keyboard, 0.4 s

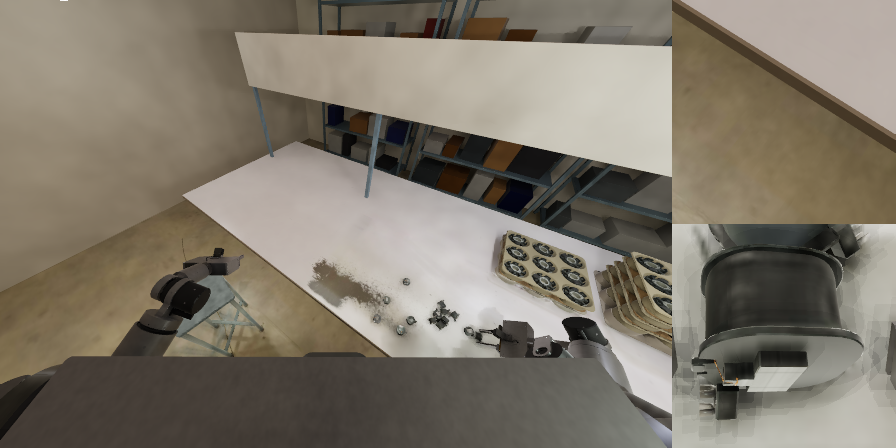R 600 869 194, -47 82 34, 58 -1 82, 48. L -421 646 429, 1 66 75, 100 -1 -1, 78. Base. Camera 890, 0 72 69, 100 -1 0

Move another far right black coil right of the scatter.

R> a1 f2 s1 x43 L> x1
